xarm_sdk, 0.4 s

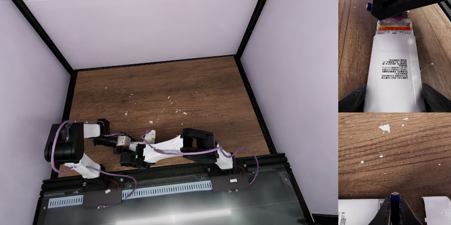R 160 61 46, 68 -9 -72, -16 -99 -3, 9. L 164 160 14, -14 -82 -56, -99 17 0, 53. Camera -145 -25 921, 48 -3 -88, -11 -99 -2
right.set_servo_cartesian([160.2, 61.3, 45.6, -177.7, -43.6, -11.0])
right.set_gripper_position(81)
left.set_servo_cartesian([164.3, 160.1, 14.5, -179.5, -55.9, -100.2])
left.set_gripper_position(469)

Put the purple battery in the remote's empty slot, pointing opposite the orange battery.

right.set_servo_cartesian([155.7, 58.8, 37.7, -179.4, -44.6, -9.9])
right.set_gripper_position(0)
left.set_servo_cartesian([164.1, 162.7, 10.7, -180.2, -54.5, -99.8])
left.set_gripper_position(104)
